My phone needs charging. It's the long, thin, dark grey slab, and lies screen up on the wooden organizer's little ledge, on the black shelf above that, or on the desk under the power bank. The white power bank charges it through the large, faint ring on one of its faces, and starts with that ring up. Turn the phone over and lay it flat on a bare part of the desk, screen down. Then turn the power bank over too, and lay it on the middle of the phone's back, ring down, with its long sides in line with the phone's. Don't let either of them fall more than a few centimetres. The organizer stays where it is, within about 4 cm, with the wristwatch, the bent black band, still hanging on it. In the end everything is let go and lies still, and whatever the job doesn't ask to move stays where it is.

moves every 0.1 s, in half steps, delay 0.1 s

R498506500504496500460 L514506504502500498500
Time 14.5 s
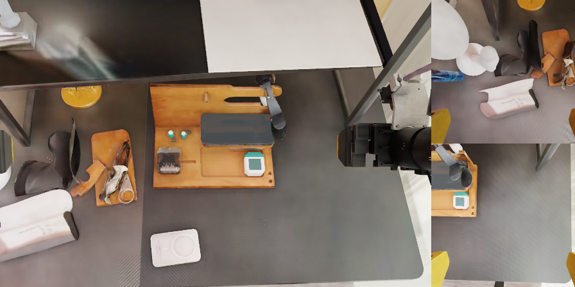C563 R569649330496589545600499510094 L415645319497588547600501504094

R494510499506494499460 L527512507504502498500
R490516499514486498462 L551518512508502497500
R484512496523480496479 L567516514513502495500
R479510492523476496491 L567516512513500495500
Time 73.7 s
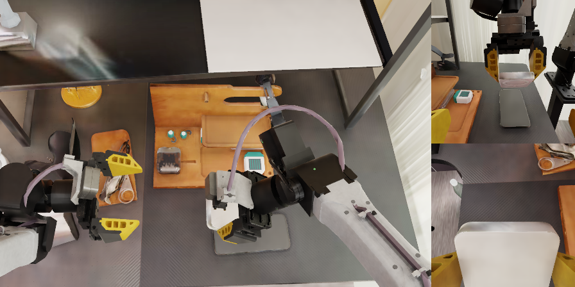C563 R511689304436577494492502600066 L476674313600501502502499400093

R533536510512494451490 L500496500
R535534510512494451490 L500492500506500499500
R537534512512496451490 L500494500
R537534512512496449490
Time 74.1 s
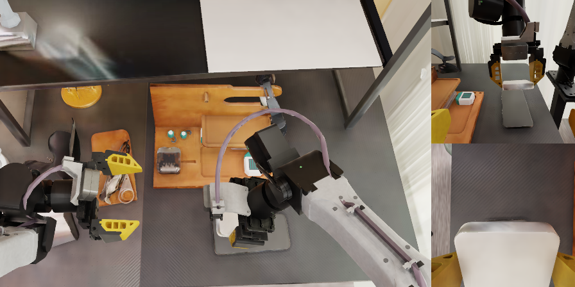C563 R517697303459591494489501599066 L476673313600501502502504400093

R539534510510498449490 L500506502490500501500
R539534510510500451490 L500506502492500501500
R529520513508502465490
R521518512507502473490 L500494500510500499500
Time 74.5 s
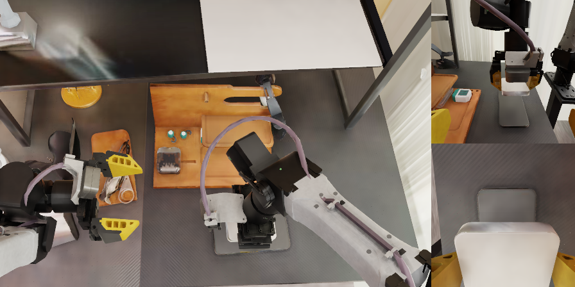C563 R524704302484599497485501599066 L476674313600501502502497400093

R515520510504502478490 L500492500508500499500
R511522505502502482490
R512522501500502484490 L500506502492500501500
R508520501499502488490 L500506502
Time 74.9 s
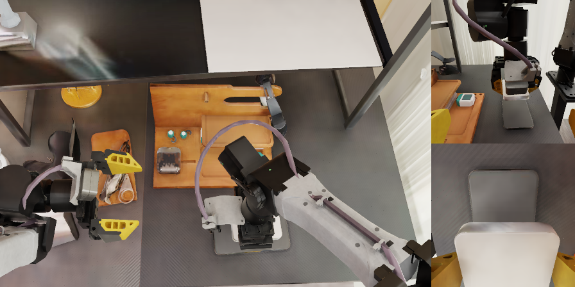C563 R527707303496600499485500599066 L476673313600501502502502400093

R506522499499502490490
R504524496499502492490 L500492500510500499500
R505526494499502494490 L500492500508500499500
R505524494497502494490
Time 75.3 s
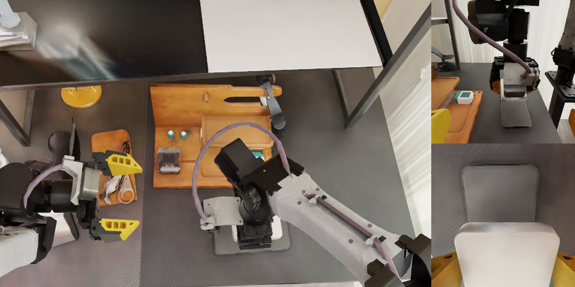C563 R527710304499600500485499599066 L476673313600501502502503400093

R505518494 L500504502494498499500
R503514494 L500504502494500499500
R503510494 L500504502
R503510494 L500504502
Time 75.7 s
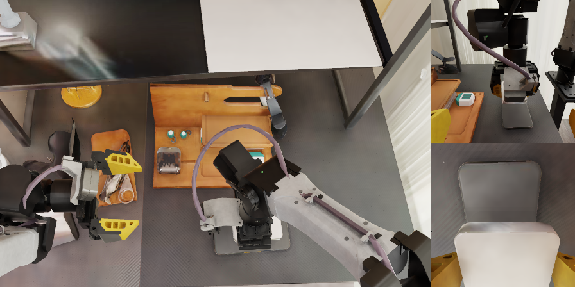C563 R528711304501600500486500599066 L475673313600500502502503400093

R501510492
R501510492
R501508494
R500504498
